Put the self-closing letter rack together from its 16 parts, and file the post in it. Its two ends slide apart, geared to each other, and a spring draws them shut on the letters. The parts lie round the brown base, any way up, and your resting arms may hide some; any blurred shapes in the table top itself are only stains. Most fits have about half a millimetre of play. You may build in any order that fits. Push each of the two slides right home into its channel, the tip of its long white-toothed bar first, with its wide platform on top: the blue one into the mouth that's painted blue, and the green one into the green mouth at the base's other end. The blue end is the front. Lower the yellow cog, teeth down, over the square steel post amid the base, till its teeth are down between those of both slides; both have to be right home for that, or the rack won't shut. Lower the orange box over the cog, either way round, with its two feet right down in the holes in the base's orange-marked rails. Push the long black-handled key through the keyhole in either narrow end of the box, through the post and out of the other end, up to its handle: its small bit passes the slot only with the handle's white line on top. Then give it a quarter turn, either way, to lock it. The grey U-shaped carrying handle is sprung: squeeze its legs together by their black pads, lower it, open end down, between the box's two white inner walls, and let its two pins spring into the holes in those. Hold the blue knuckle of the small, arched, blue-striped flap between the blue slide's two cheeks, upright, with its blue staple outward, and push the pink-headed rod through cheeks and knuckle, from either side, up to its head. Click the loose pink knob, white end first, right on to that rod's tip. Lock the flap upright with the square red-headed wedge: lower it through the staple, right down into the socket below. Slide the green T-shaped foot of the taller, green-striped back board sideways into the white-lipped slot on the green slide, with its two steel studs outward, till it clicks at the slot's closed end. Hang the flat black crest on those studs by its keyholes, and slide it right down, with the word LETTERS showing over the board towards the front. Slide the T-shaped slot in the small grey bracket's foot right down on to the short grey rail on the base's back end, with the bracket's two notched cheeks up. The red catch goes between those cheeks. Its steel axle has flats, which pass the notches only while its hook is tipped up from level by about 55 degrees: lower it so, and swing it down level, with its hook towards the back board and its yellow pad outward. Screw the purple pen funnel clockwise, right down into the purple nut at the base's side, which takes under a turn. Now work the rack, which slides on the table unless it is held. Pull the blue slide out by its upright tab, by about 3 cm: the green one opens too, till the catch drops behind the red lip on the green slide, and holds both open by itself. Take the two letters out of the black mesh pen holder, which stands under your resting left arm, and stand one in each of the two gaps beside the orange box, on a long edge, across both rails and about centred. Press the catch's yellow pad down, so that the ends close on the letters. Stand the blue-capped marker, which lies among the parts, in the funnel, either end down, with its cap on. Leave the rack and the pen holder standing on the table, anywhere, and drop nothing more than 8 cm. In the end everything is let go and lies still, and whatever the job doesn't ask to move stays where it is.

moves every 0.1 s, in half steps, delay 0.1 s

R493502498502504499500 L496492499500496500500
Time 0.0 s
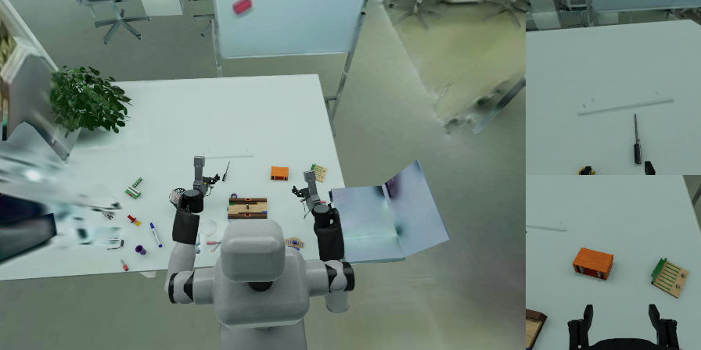C559 R548800414484557580598499520071e571795289 L437804432506559580600500492071e422790304

R487504498504508499500 L493484498500492500500
R466502493509514501493 L475476496499484498493
R455496493513518502493 L457474494497478497493
R427486492513514508491 L428480488497470497490
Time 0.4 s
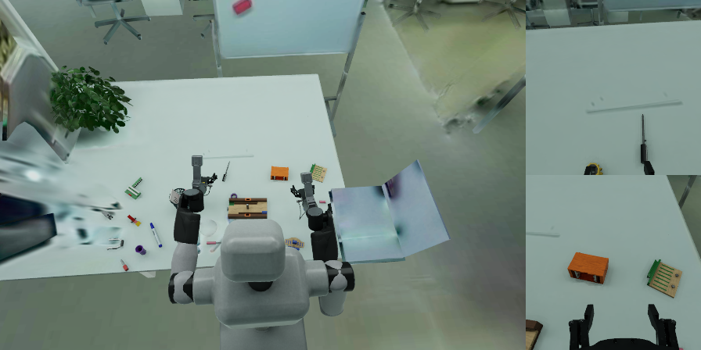C559 R546799414492553584599496511067e565796286 L433802431499561579600500501067e425791304

R413472500515510512494 L405486485499464496494e518504504
R389456510516500514493e469502513 L382500479497460497491e510502503
R376452517516492514500e489504534 L370508477495460498494
R372444523519482510500 L366516476494460496492
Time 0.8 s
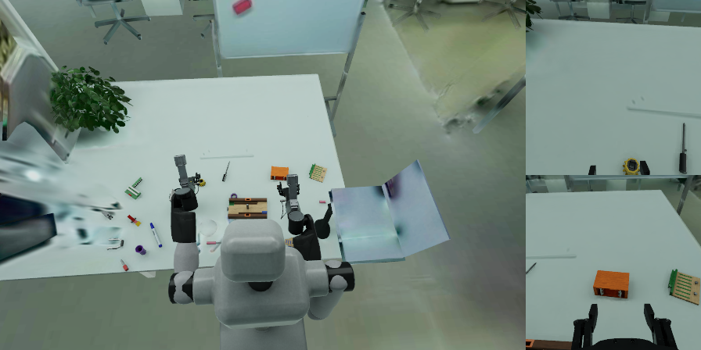C559 R528793415493543590600503506058e553796285 L412800427480563575596499527057e429792306

R370442524517478511500 L367520478496460495494
R371442519516476509500 L367526478496460495493
R369440515515472507500e511500572 L369530479497462497495e477488519
R371442508514470503494e523498581 L372536482495462498500e468484522
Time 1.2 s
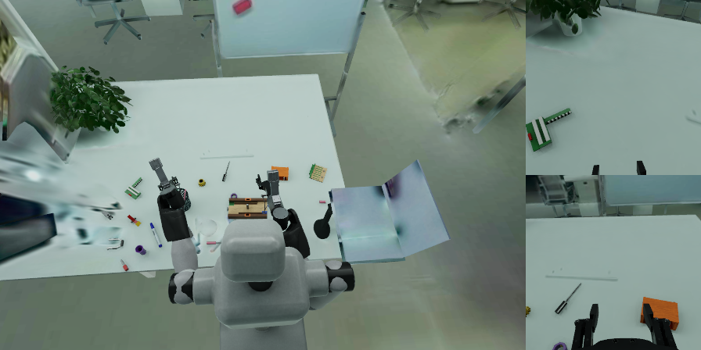C559 R502782419476531592597509522057e551797294 L384805423462566565585498553049e430791309

R377440506519468500494 L372538481493464498500
R372442498517466500495 L387540488497468497500
R371450491516464496500 L398542488497470499500
R369450484517460494500e509478588 L416544490496472499500
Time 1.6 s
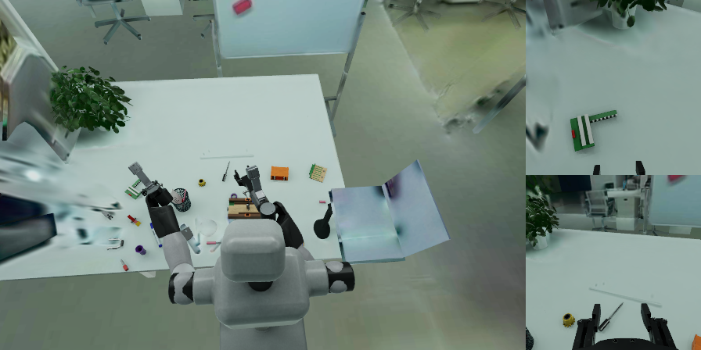C559 R476771419455521587589506545051e553795309 L360813420448568552569498572047e425788315

R367454480516460492500e511470594 L428542494495476498500
R374464475519458487500 L449540501497482497500
R373470467519454482500 L460536502497484499500
R393484469518456479495 L477530502498490501500
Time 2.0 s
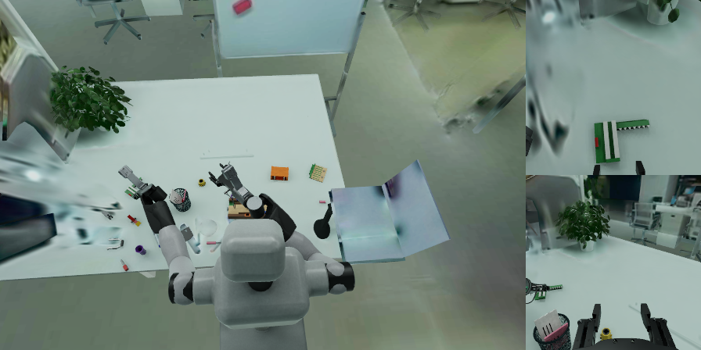C559 R445763412428516568568492573050e553788328 L346823419441570540556500583047e422784321

R406492470517458477495 L486520503500494500500
R428504477516462475495e510438586 L492510503
R443510484516464473500e508432582 L494504502
R463514497514468469500
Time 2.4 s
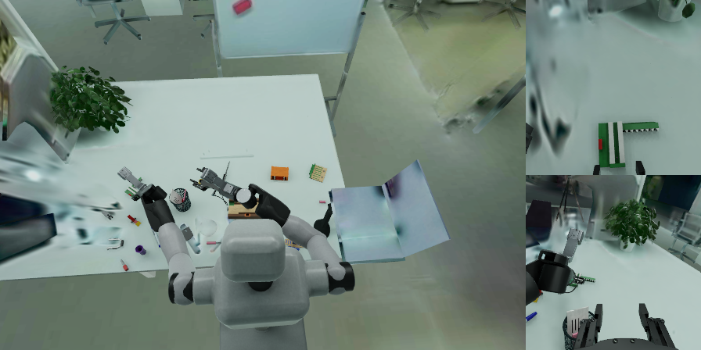C559 R428763405415524546540475588045e553777344 L345826419440570539554500584047e422782323

R473516501512470468500
R491516512513474465500
R506514521513476465500
R524506532512478464494
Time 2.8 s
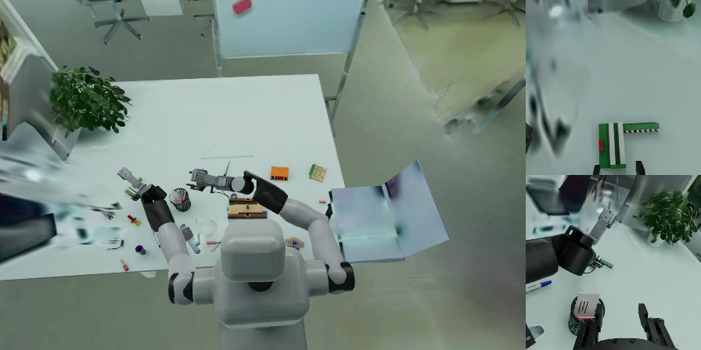C559 R425767405414539531516464592045e553765355 L344826419440570539554500584047e422782323

R536500540513478459494
R550486544514478457493e509382548
R558476543516480456495
R557474533517482460495
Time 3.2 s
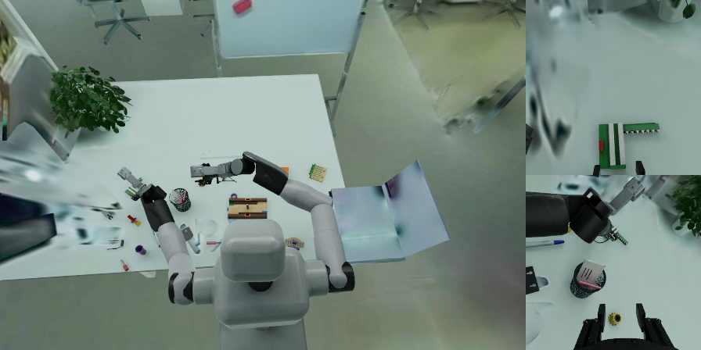C559 R432768410424562520488457589037e554745364 L344825419440570539554500584047e422782323

R547476519516482462500
R536490500515480465500
R525498487516478469500
R519520470516472467500
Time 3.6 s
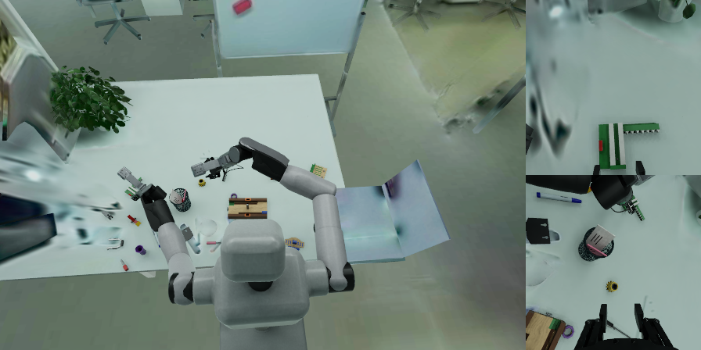C559 R442766410442580517460454579034e553728367 L344825419440570539554500584047e422782323

R515534460515468465500
R514554446515464465500
R514566438515460465500
R521580429510456464500e477470496
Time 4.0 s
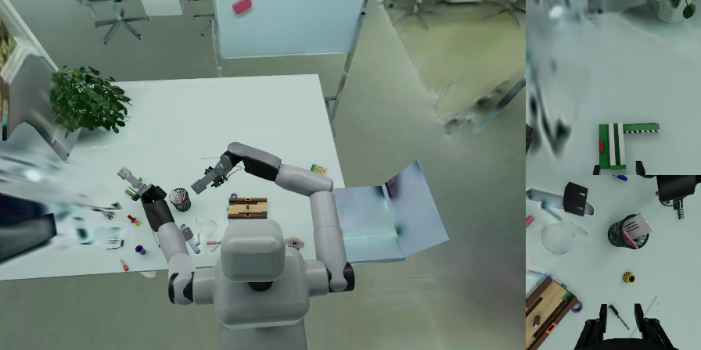C559 R445775402457589513434459564034e549722367 L344825419440570539554500584047e422782323

R527586427509456465500e475470496
R547590436510456462500
R556592433506454464500
R571592438502456463500
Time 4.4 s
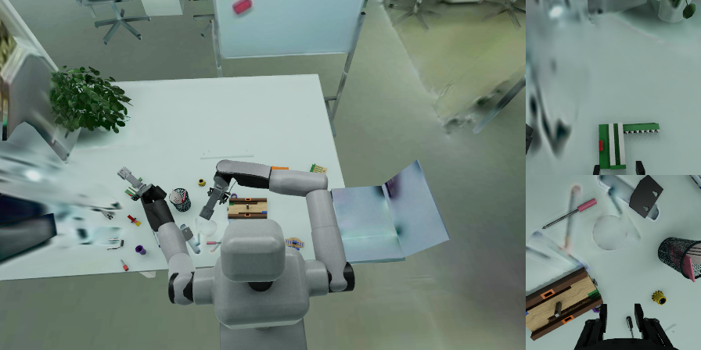C559 R454795387481598508408479532034e545718366 L344825419440570539554500584047e422782323

R583590442499456462500e489488498
R592582454497460463500e490482497
R598570466500464464500
R594560477499472468500
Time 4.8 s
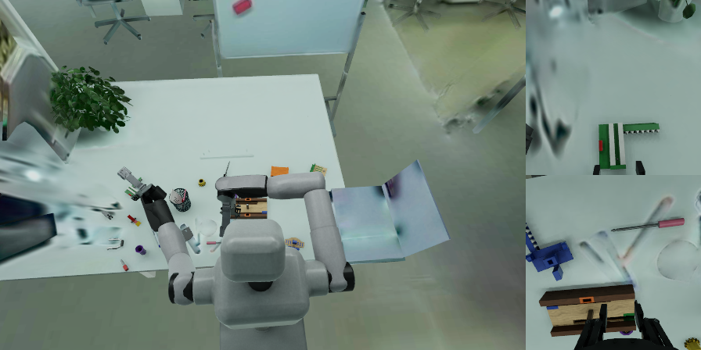C559 R470810378502600505400502507034e543717366 L344825419440570539554500584047e422782323

R588552479497476474500
R576544485494480479500e497488499
R566540489495484481500e490486497
R548528497499488485500
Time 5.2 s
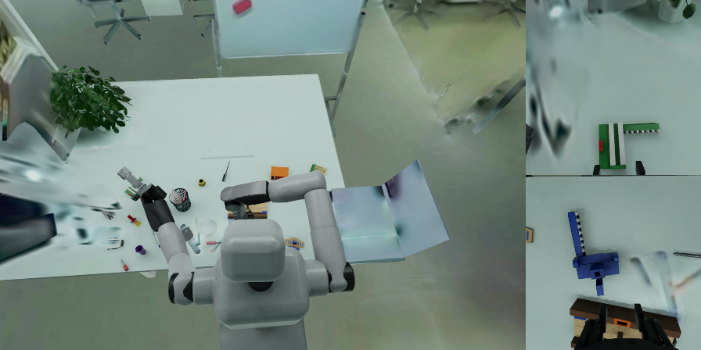C559 R486820374519598504402519490034e544717366 L344825419440570539554500584047e422782323

R534522494498492490500
R523518494498494494500
R521516494498494494500e490492497
R512508498e490488497
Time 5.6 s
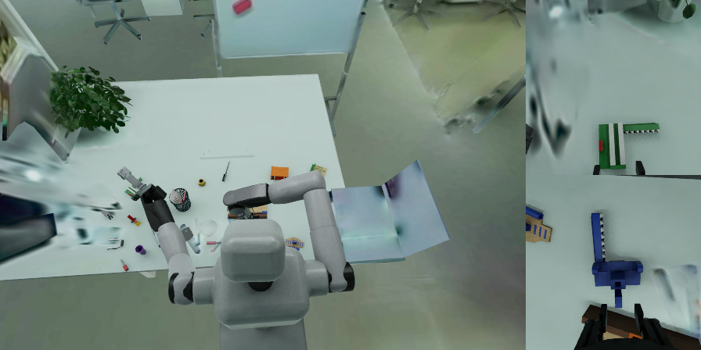C559 R493825373525597504405525484034e543716366 L344825419440570539554500584047e422782323

R505500502
hold
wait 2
R502516499
R504530501500496500500
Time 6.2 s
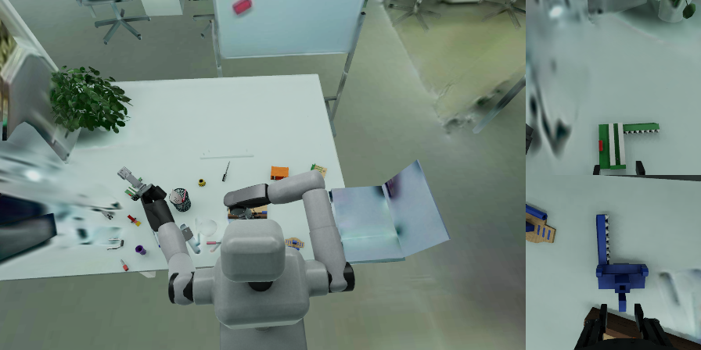C559 R494826373526597504405526483034e542716366 L344825419440570539554500584047e422782323

R506530500
R506524500
R504520501500498500500
R504518501
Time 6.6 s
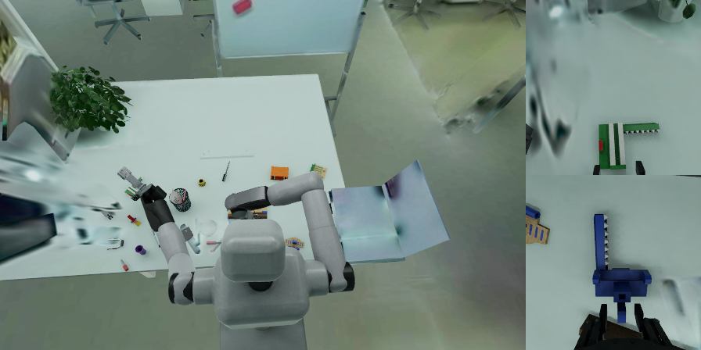C559 R495831373526597505405526481034e541718366 L344825419440570539554500584047e422782323

R503516501
R503516501
R504516501e508522504
R504516501e510524503
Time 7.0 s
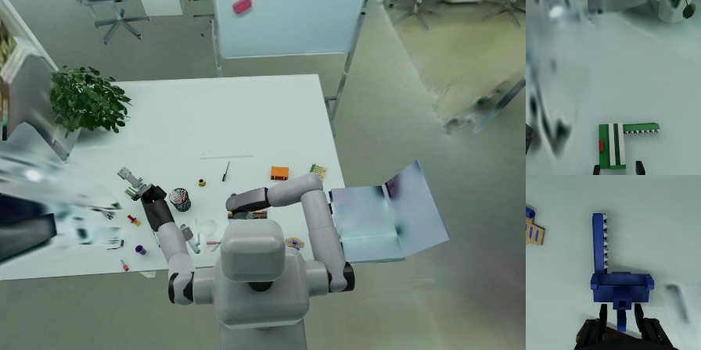C559 R496833374526596505406526480034e541720366 L344825419440570539554500584047e422782323

R502510499
hold
hold
R501498502500500500466
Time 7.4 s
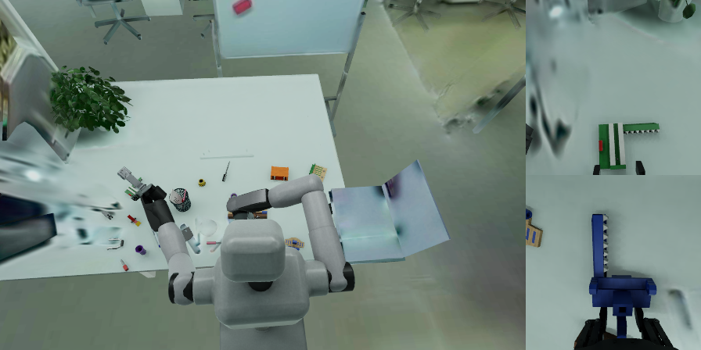C559 R496835373526596505406526480034e542723366 L344825419440570539554500584047e422782323

R501500502500500500466
R500500500500500500479
R500500500500500500491
R500500500500500500491
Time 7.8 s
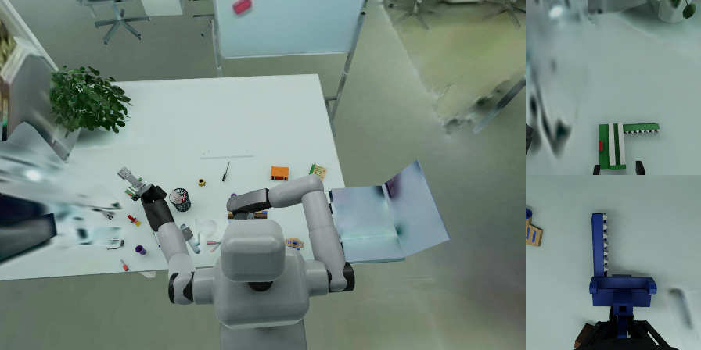C559 R496835373526596505406526480010e542722366 L344825419440570539554500584047e422782323

R500500500500500500491
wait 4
R500488500
R500476500
R500460500501502502491
R500450500501504502491
R506446506503516501491
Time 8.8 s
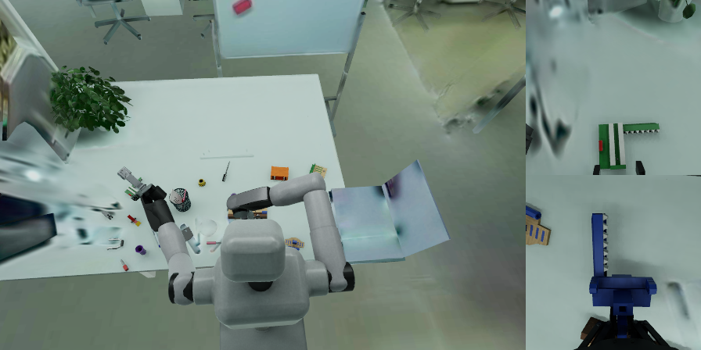C559 R496828373526597504405526482010e545718366 L344825419440570539554500584047e422782323

R514446510505528502491
R528450518506538506491e539450496
R538454522505544507491e547446494
R555462533506548506491
